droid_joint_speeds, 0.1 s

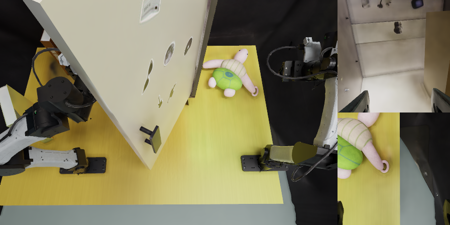R joints -12 77 99 -84 -7 -11, 278 -440 306, 48 2 -88, 1 -100 -2, 98. L joints -72 67 94 -25 -60 4, 220 197 530, 98 -20 2, -20 -98 -2, 58. Camera -154 16 1014, 37 0 -93, -1 -100 -1

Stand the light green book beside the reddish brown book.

[0.00, 0.00, 0.00, 0.00, 0.00, 0.00, 0.00, 0.16, -0.22, -0.06, -0.20, 0.16, -0.06, 0.40]
